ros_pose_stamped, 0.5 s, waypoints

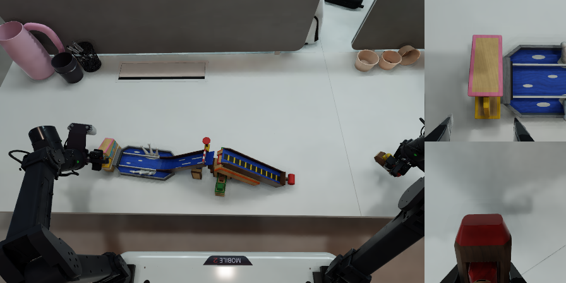R 328 -526 68, 6 7 -100, -67 75 1, 38. L 337 413 119, 49 -8 -87, -15 -99 1, 49. Camera 2 7 865, 46 4 -89, 1 -100 -4
right_pose: {position: {x: 0.3277, y: -0.5259, z: 0.0675}, orientation: {x: -0.355, y: 0.934, z: 0.022, w: 0.041}}
right_gripper: {position: 0.0377}
left_pose: {position: {x: 0.3374, y: 0.4133, z: 0.1195}, orientation: {x: 0.964, y: -0.073, z: 0.255, w: 0.025}}
left_gripper: {position: 0.0489}

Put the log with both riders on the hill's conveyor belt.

right_pose: {position: {x: 0.3423, y: -0.4857, z: 0.0775}, orientation: {x: -0.541, y: 0.837, z: 0.014, w: 0.073}}
right_gripper: {position: 0.0000}
left_pose: {position: {x: 0.3374, y: 0.4136, z: 0.1193}, orientation: {x: 0.964, y: -0.069, z: 0.255, w: 0.021}}
left_gripper: {position: 0.0493}
